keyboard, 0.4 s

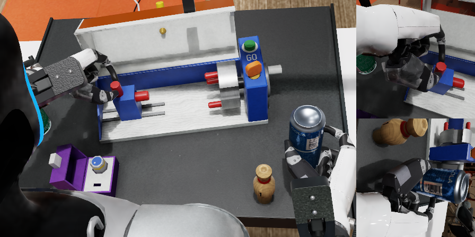R 99 664 410, -44 13 89, 90 0 44, 51, tips 11 70 185, 0 137 184, -11 83 117, -28 85 117, -46 87 119. L -217 647 537, 58 81 7, 1 8 -100, 17, tips 6 -86 182, -4 -121 179, -16 -83 118, -33 -83 117, -51 -87 118. Camera 740, -13 81 57, 99 16 0

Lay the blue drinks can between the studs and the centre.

R> a31 r35 w11 k5 q3 l7 x47 L> x17
